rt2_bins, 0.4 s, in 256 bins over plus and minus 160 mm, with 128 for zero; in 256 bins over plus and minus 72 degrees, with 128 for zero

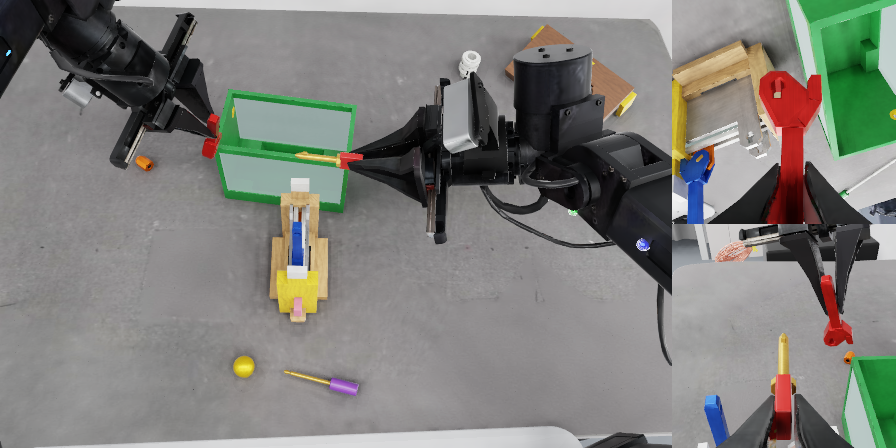R 300 -58 256, 16 94 -31, 99 -17 -2, 7. L 375 100 214, 1 -52 -85, 91 -35 23, 10. Camera 1 4 704, 46 -7 -89, -4 -100 5

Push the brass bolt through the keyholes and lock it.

0 141 112 52 131 127 134 255 91 75 111 115 154 148 255
